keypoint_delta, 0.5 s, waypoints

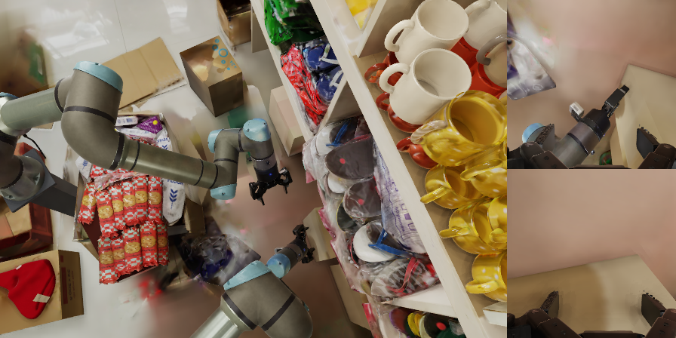R 239 1440 166, 51 75 42, -29 -31 90, 88. L 75 1168 276, 23 85 -48, 90 0 43, 88. Camera 1087, 0 95 31, 100 0 0

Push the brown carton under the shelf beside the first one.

R523500507501499500501499500 L500500500500500500500500500
